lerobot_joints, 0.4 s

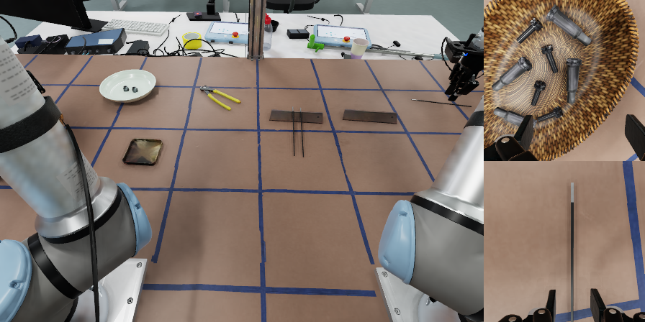R joints 56 -44 67 -114 -91 -113, 715 -688 40, 0 0 -100, 98 -17 0, 37. L joints -46 -105 -108 -58 90 2, 475 654 113, 0 0 -100, 67 -74 0, 88. Camera -90 41 591, 65 1 -76, 2 -100 1
{"right_j1.pos": 56.3, "right_j2.pos": -43.5, "right_j3.pos": 66.9, "right_j4.pos": -113.7, "right_j5.pos": -90.7, "right_j6.pos": -113.2, "right_grip.pos": 42, "left_j1.pos": -45.8, "left_j2.pos": -105.1, "left_j3.pos": -107.6, "left_j4.pos": -57.9, "left_j5.pos": 90.3, "left_j6.pos": 1.8, "left_grip.pos": 99}

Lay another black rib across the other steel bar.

{"right_j1.pos": 56.7, "right_j2.pos": -42.2, "right_j3.pos": 68.4, "right_j4.pos": -116.5, "right_j5.pos": -90.7, "right_j6.pos": -112.9, "right_grip.pos": 40, "left_j1.pos": -45.8, "left_j2.pos": -105.1, "left_j3.pos": -107.6, "left_j4.pos": -57.9, "left_j5.pos": 90.3, "left_j6.pos": 1.8, "left_grip.pos": 100}
